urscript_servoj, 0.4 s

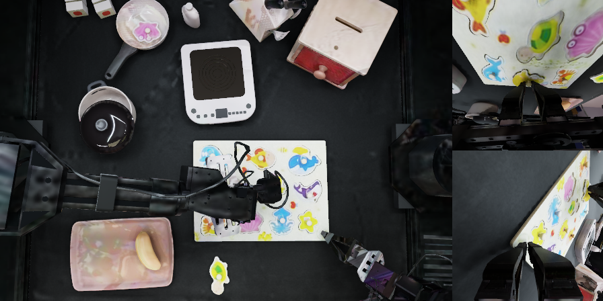R joints 66 12 50 -62 56 60, -153 -228 24, 39 63 -67, 36 57 74, 0. L joints -7 38 -14 -1 81 -13, -58 26 28, 2 27 -96, -99 -13 -6, 9. Camera -12 3 677, 7 -2 -100, 1 -100 2
servoj([1.1527, 0.2042, 0.8792, -1.0765, 0.9851, 1.0405]) # right
rq_move(255) # right
servoj([-0.1198, 0.6673, -0.2373, -0.0258, 1.4097, -0.2318]) # left
rq_move(213) # left

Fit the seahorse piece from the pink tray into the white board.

servoj([1.1462, 0.2138, 0.8845, -1.0519, 0.9673, 1.0287]) # right
servoj([-0.1195, 0.6762, -0.2518, -0.0269, 1.4084, -0.2326]) # left
rq_move(255) # left
